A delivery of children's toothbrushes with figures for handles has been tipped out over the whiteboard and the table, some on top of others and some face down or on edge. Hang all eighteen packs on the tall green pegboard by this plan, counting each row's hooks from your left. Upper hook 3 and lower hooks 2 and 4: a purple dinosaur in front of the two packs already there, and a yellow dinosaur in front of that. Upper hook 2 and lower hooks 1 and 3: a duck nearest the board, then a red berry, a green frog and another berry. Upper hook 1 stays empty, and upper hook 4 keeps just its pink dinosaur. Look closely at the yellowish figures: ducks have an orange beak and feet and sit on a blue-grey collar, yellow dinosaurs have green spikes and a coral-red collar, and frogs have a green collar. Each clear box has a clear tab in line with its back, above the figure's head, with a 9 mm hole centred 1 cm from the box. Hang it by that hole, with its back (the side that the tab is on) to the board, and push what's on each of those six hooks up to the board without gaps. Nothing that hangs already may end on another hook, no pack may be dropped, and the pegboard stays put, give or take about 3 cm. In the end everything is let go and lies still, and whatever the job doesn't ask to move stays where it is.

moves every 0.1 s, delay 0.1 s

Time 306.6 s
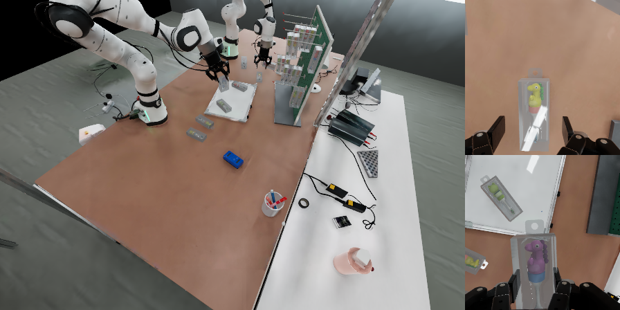C553 R496648491545589496589455500046e361558451 L571701631500600500600500491072e528552700

R543475549511519489490
R543476549511519489490
R542478547512519488490
R542479545512518488490
R542481543512517487490
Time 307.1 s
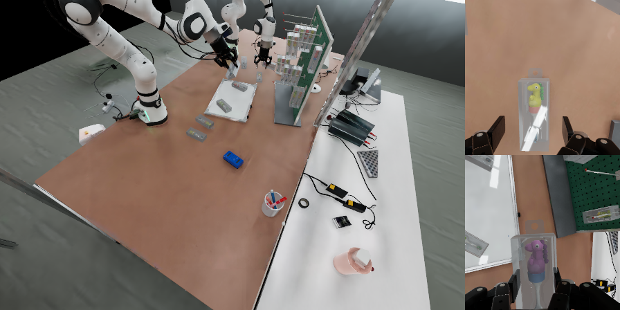C553 R509635504558581495577443470046e368553461 L571701631500600500600500491072e528552700

R542482541512517487490
R541483542513516487490
R541484543514516487490
R540486543515515487490
R540487544515514487490
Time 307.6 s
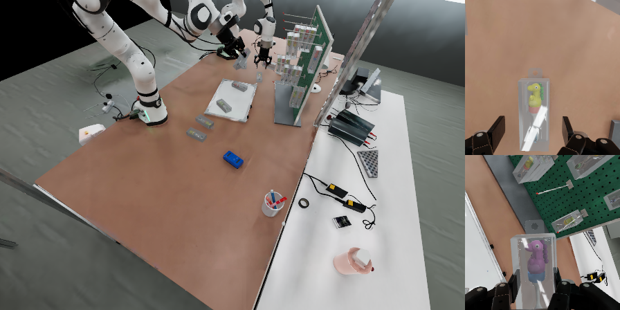C553 R521624513571570492555438444046e374549471 L571701631500600500600500491072e528552700

R540489544516513487490
R539491545517512487490
R539492545518511487490
R538494545519510488490
R537496545519510488490
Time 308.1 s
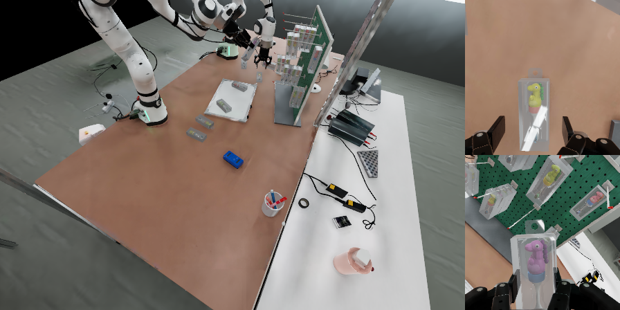C553 R533614521582556487528442423046e381547480 L571701631500600500600500491072e528552700

R536497545520509488490
R535499545520508488490
R535500543520508488490
R534502541520508488490
R534503541520507488490
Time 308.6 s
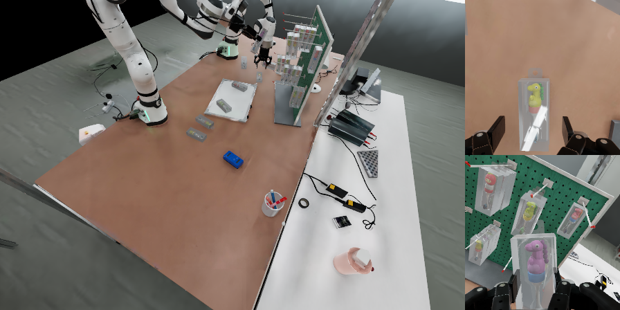C553 R544606528590541486505459409046e388547485 L571701631500600500600500491072e528552700

R533505541521506489490
R532507540521505489490
R530510538521504489490
R523514535515502493490
R521517534514501493490
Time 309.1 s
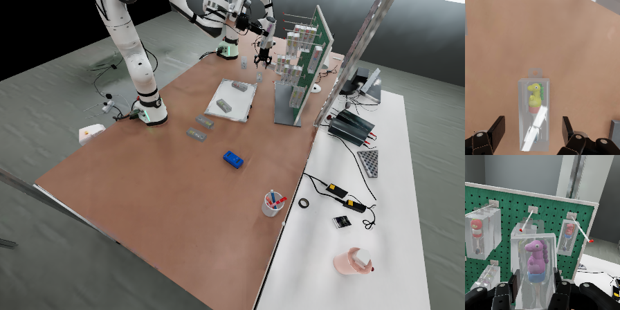C553 R554599532595527484488483402046e396548490 L571701631500600500600500491072e528552700

R519518533514500493490
R517519532514500493490
R515523531510498497490
R513526530506497500490
R513528530503497502490
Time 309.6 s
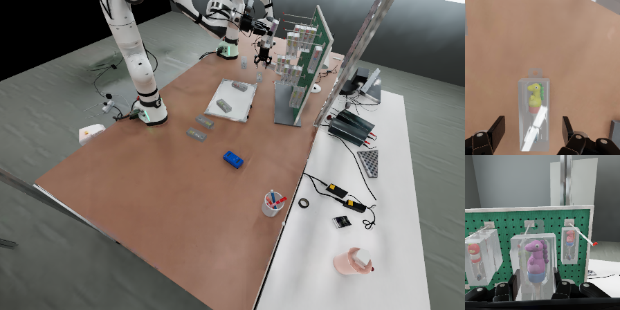C553 R559598533597518482482499402046e400549492 L571701631500600500600500491072e528552700

R513529528502497503490
R513530527501496503490
R510529527501496503490
R508528526501496503490
R506527526502496503490
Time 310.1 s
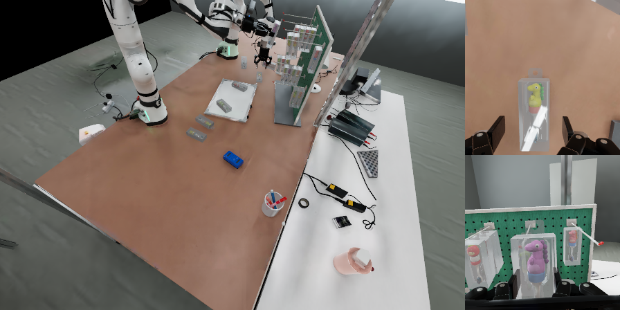C553 R562599534597517482482500402046e403549494 L571701631500600500600500491072e528552700

R505526526502496503490
R504526525501496504490
R504526525501496504490
R504524524501496504490
R503518520501497503490
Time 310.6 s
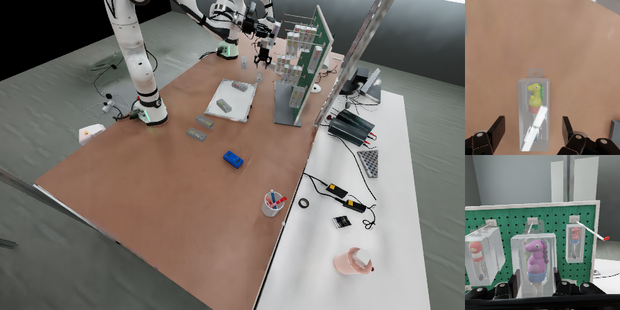C553 R563602536597518484483500401046e405550495 L571701631500600500600500491072e528552700

R502510512
R500502504
R499497499
R497496497
R497497496
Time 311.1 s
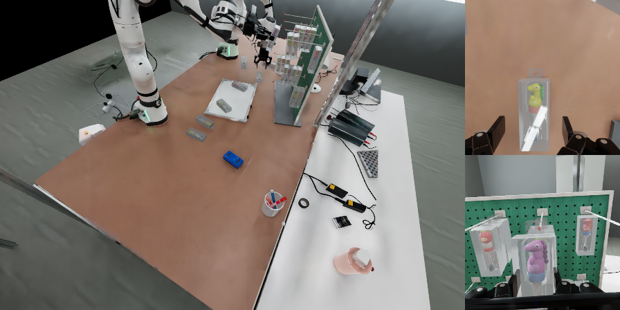C553 R564606541597520486486501401046e408551497 L571701631500600500600500491072e528552700

R496499495
R496499495
R496499495
R496499496
R496500496
R496501497
R496502498
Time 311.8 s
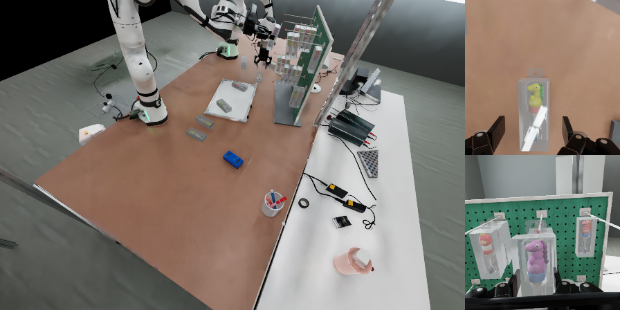C553 R564605541597520486486501401046e408551497 L571701631500600500600500491072e528552700

R497503498
R498502499
hold
hold
hold
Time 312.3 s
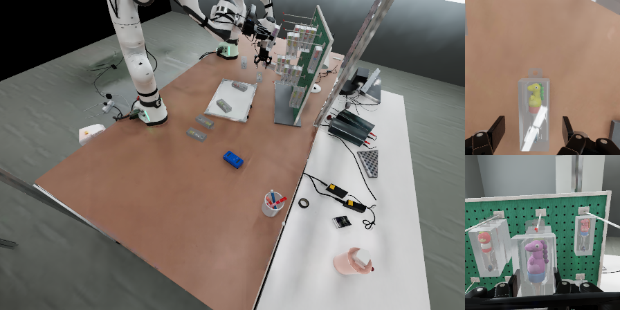C553 R563606540597520486485501401046e407551496 L571701631500600500600500491072e528552700

hold
R502500500
R504500500
R505501500
R506502500
R506502500
R507502501
R507502501
R507503501
R508503501
R508503502
R508503502
R509503502
R509504502
R509504502
R509504503
R509503503
R509503504
R509502504
R509501504
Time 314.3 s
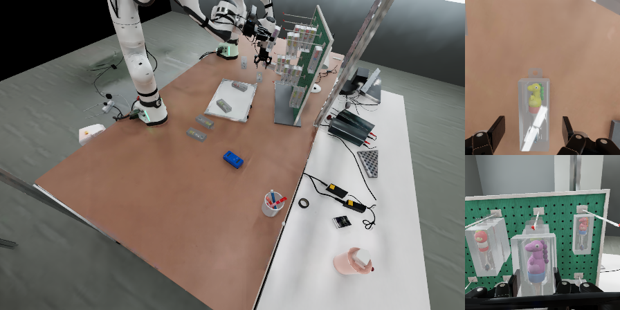C553 R564607539597521485485501401046e408551497 L571701631500600500600500491072e528552700

R507500503
R504500502
R502499501
hold
hold
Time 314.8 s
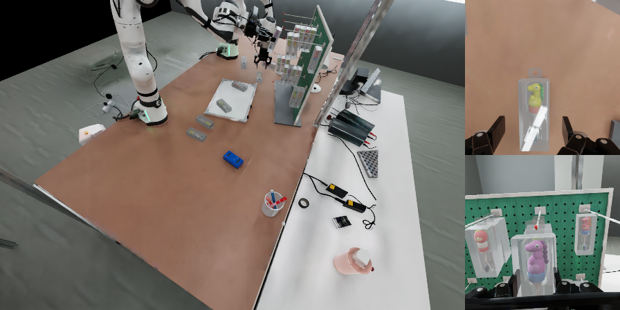C553 R566607540597521485485501401046e410552498 L571701631500600500600500491072e528552700

hold
hold
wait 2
R499499499
R500500499
hold
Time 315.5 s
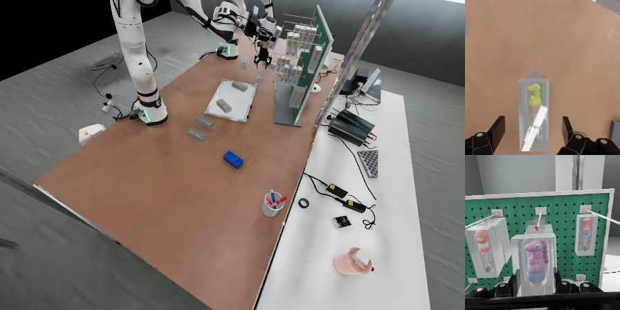C553 R567607540597520486485500401046e410552498 L571701631500600500600500491072e528552700

R500501499
R501501499
hold
R501502500
R502502500
R502502500
R502502500
R502502501
R502502501
R502502501
R503502501
R503502501
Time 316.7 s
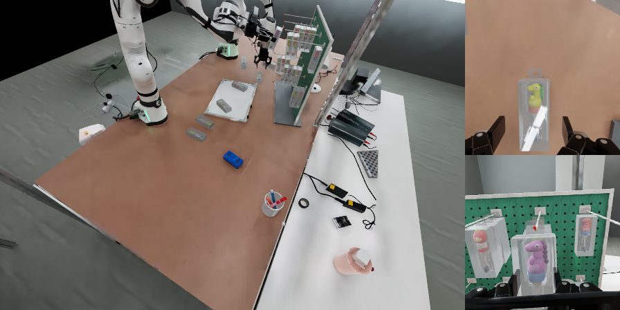C553 R567607539597520486485500401046e410552498 L571701631500600500600500491072e528552700

R503501501
R502501501
R502501500
hold
hold
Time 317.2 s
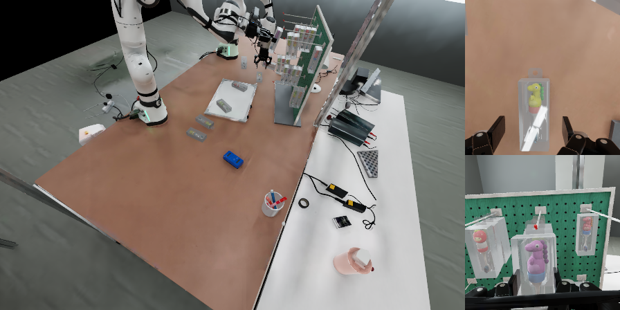C553 R568608540597520486485501401046e411552498 L571701631500600500600500491072e528552700

R501501499
hold
R502502500
R502503500
R503503500
R504504500
R505503499
R505503499
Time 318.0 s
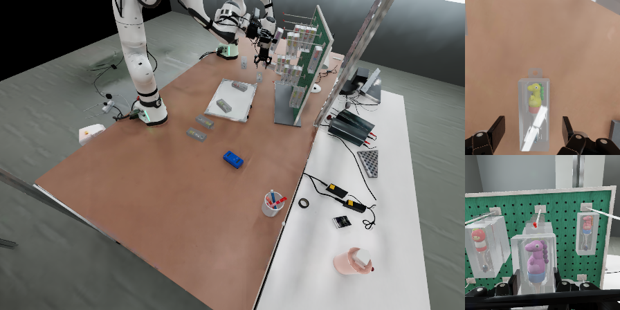C553 R569609539597520486485501401046e412553498 L571701631500600500600500491072e528552700

R506502499
R506502500
R507501500
R507500500
R505500500
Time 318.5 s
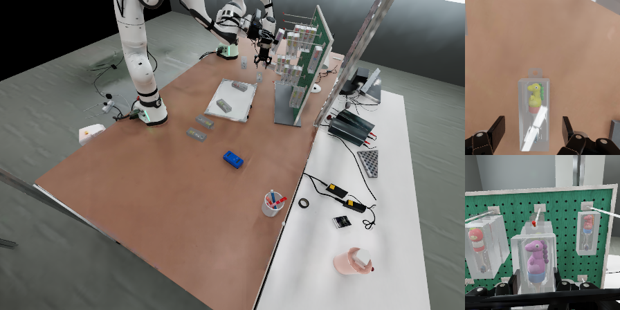C553 R571610539597520486485501401046e414553499 L571701631500600500600500491072e528552700

R503500500
hold
hold
hold
R513500499500500496490 L499515502
R525500497499500493490 L497530504
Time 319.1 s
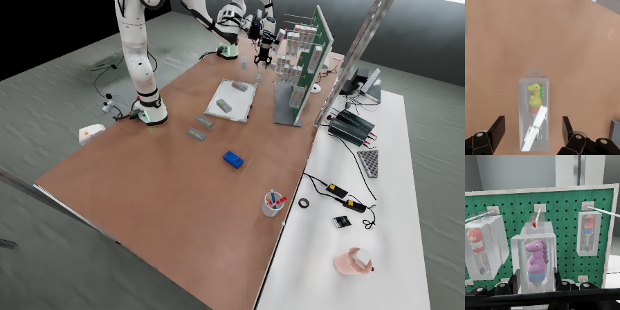C553 R572610539597520486486501401046e416554499 L571701631500600500600500491072e528552699

R525501496499500493490 L497531504
R534504495499501489490 L496541502
R537503496498502485490 L496545500
R532502497498502485490 L497539499
R522502499499502490490 L497533498
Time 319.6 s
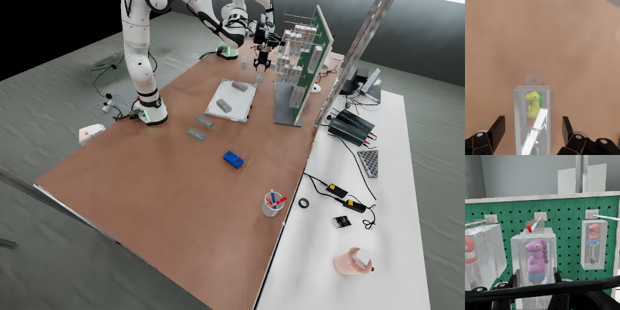C553 R582611537599508487487501401046e422558502 L571710633500600501599500490072e533554695

R512499501500502494490 L498526496
R504497501500501497527 L500518495
R500497500500501498527 L501512494
R499497500500501498527 L501509494
R499497500500501499519 L500507495
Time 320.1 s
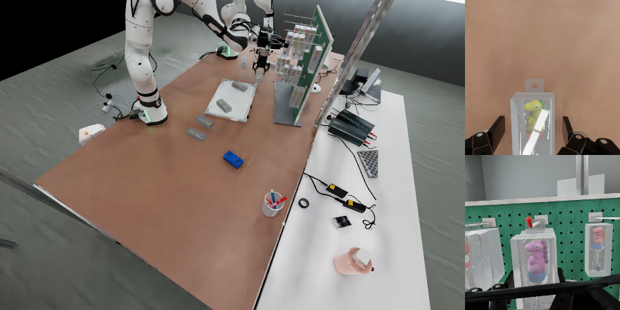C553 R586612537599503487487501401060e426561504 L570716633500600501599500490072e537558691

R499497500500501499506 L500507495
R499498500 L500508496
R499498501 L499507496
R498499501 L499506497
R498500501 L500504498
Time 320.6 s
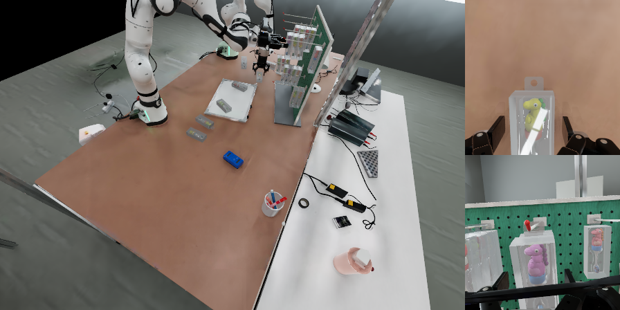C553 R586611537599502486486501401072e426561504 L570717632500600500600500491072e538558691

hold
hold
hold
R492500500 L500498501
R486500501 L500498501
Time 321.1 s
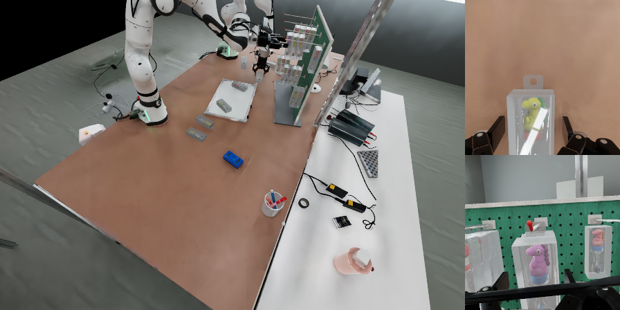C553 R586611537599501486486501401072e426561504 L570718632500600500600500491072e539559690

R482500501 L499498501
R479501500 L499498501
R478500498 L499498501
R478499496 L499498501e493498498
R479498495 L500498501e493498497
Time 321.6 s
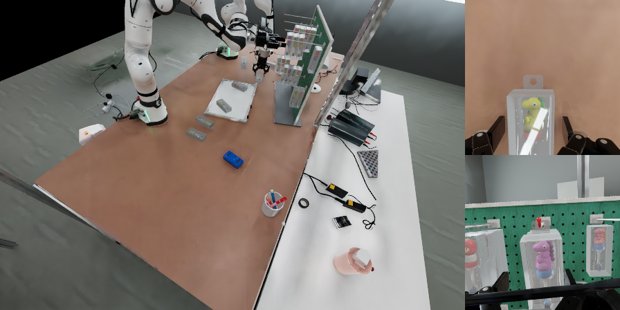C553 R583611539599501486486501401072e424560504 L570718632500600500600500491072e539559689

R479499495 L499498501
R480499495 L498497500
R483500495 L499497500
R486499495 L501497501
R489499495 L501497502
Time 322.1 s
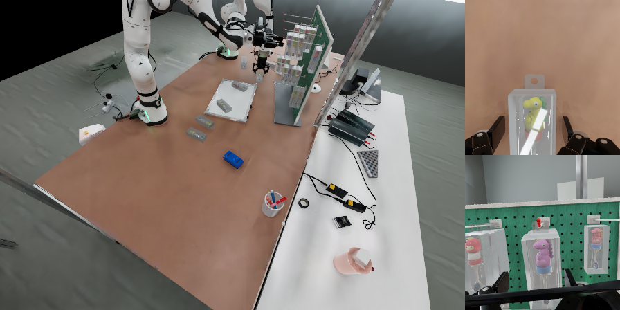C553 R580611539599501486486500401072e422558504 L570718632500600500600500491072e538559688

R490499495 L500497502
R491500495 L499498501500501500460
R491500495 L498499502500501500460
R492500496 L498500502500501500460
R493499497 L498500503501500501460
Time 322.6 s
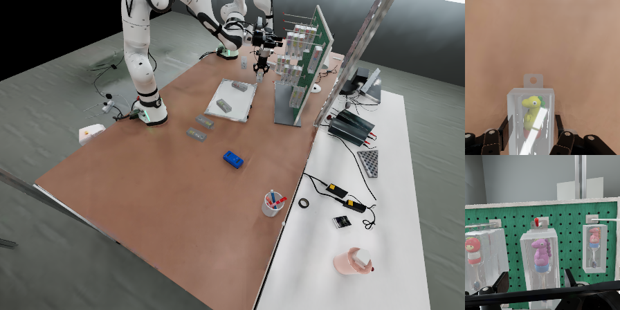C553 R579611539599501486486501401072e421557503 L571717631500600499600500490051e537559689

R496499498 L498501503501500501460
L498501502501500501460
L498501502501500500460
R502501500 L498501502
R502501501 L498501502
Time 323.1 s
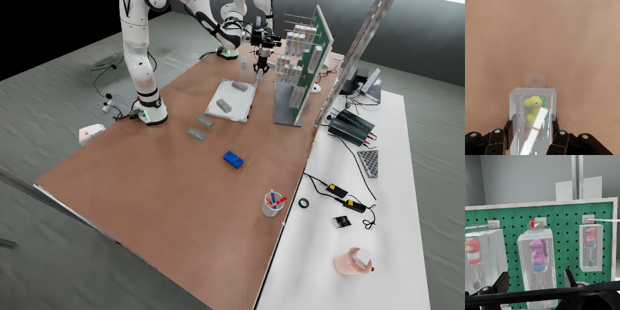C553 R577611538599502486486502401072e419556502 L571717631500600499600500490046e537559689

R502501501 L498501502
R502501501 L499501502
R502501501
R502501501
R502501501
R502501501
R502501501
R502501501
R502501501
R502501501
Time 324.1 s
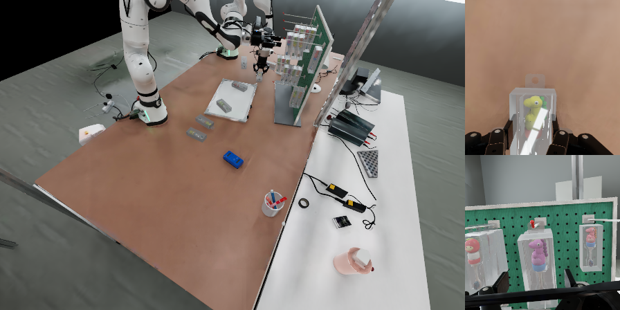C553 R577611538599502486486502401072e419556502 L570717632500600500600500490046e537558689

R502501501
R502501500
R502500500
R502499500
R502499501
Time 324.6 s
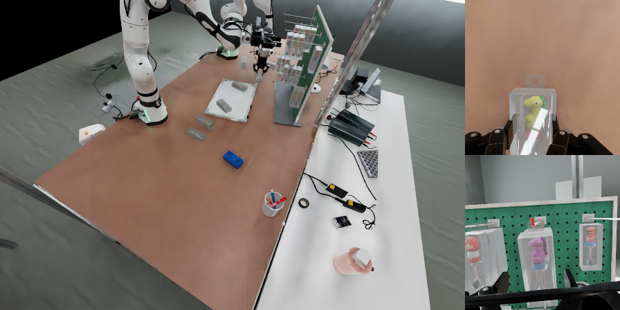C553 R577611538599502486486501401072e419557502 L570717632500600500600500490046e537558689

R502498501
R502499501
hold
hold
hold
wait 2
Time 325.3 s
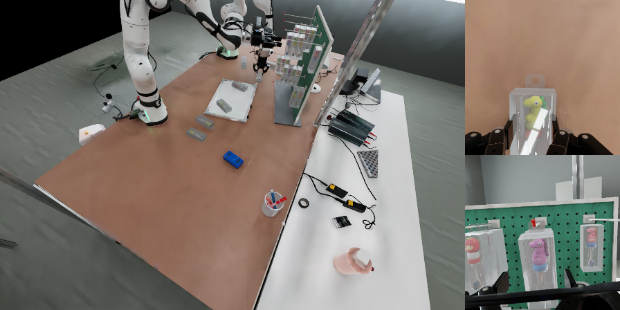C553 R577611538599501486486501401072e419557502 L570717632500600500600500490046e537558689

hold
R488504491502501506500 L500488500
R475508483504502512500 L500475500
R471508482504502513500 L501471500
R466506476504502513500 L501463493498504498490
R462506471504502513500 L501459488497507496490
R459509468504503514500 L500458485498510495490
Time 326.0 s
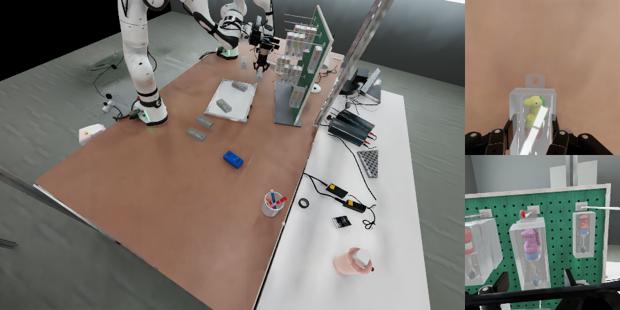C553 R574614535597513482482503402072e417555501 L570712633501600503599500489046e533556692

R458510466504503514500 L500457484498512494490
R457510466503504514500 L501458481499513493490
R456511466503504513500 L500459478500513492490
R455511467503504513500 L500460476501513491490
R455512467504504513500 L500460472501512491490
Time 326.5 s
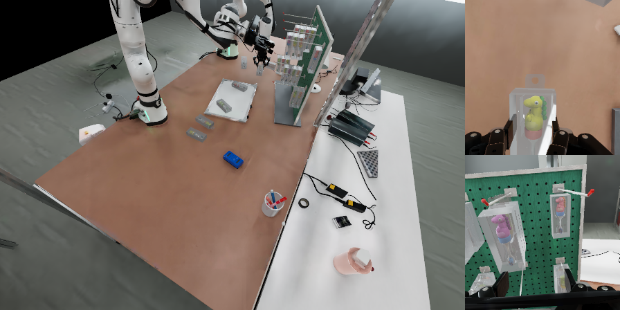C553 R564618526593530477475503403072e409551495 L569700630508600503597493477046e526551699

R452513465504504514500 L501457466502512491490
R450513463505505514500 L501455462503512491490
R448514461505506515500 L501453458503513491490
R456510469504504511500 L502462464502510493490
R455510470505503511500 L501463464502510493490
